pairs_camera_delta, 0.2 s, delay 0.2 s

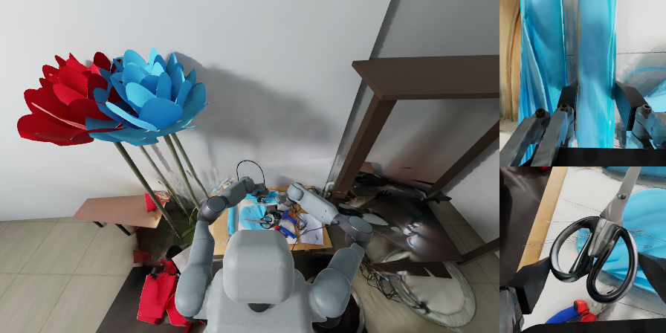R 105 347 1245, -51 71 48, -31 -68 67, 84. L 110 246 1453, 44 46 77, 2 85 -52, 34. Camera 1259, -3 -68 -73

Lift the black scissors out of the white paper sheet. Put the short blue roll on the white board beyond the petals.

R: position x=+1 y=-4 z=+1 rotation rx=+0.6 ry=+0.0 rz=+0.1 grip=-41 | L: position x=-1 y=-1 z=+1 rotation rx=+0.1 ry=-0.2 rz=+0.0 grip=-34
